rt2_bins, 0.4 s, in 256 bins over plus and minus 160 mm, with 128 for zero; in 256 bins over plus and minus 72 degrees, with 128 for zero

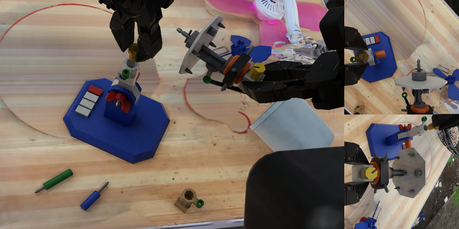R 444 -171 180, 48 49 -73, 71 -70 0, 30. L 477 49 238, 12 -12 -99, -72 -70 0, 24. Camera 4 201 850, 48 -26 -84, -16 -96 21

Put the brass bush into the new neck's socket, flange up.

0 128 128 128 128 128 128 213 128 128 128 128 128 128 227
